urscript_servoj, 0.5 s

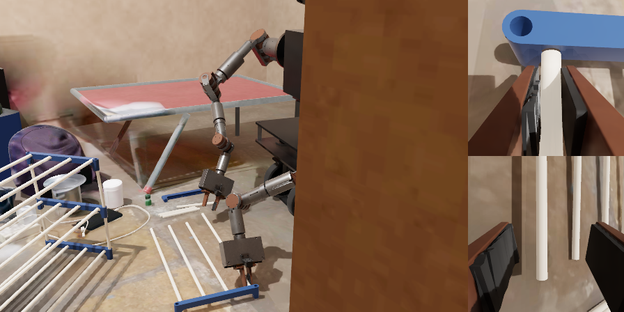R joints -37 93 -18 -52 16 31 21, 445 -5 87, 47 45 -76, 85 0 53, 44. L joints -107 -89 118 -46 22 83 -137, 466 500 38, 4 62 -79, 100 2 7, 11. Camera 942 1677 958, -32 -88 -34, -94 34 0
servoj([-0.6519, 1.6312, -0.3061, -0.9102, 0.2871, 0.5490, 0.3595]) # right
rq_move(99) # right
servoj([-1.8627, -1.5588, 2.0661, -0.8026, 0.3755, 1.4437, -2.3966]) # left
rq_move(215) # left

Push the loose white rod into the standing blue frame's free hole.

servoj([-0.6459, 1.6326, -0.3082, -0.9088, 0.2969, 0.5454, 0.3528]) # right
rq_move(100) # right
servoj([-1.8606, -1.5537, 2.0640, -0.8055, 0.3750, 1.4437, -2.3932]) # left
rq_move(255) # left
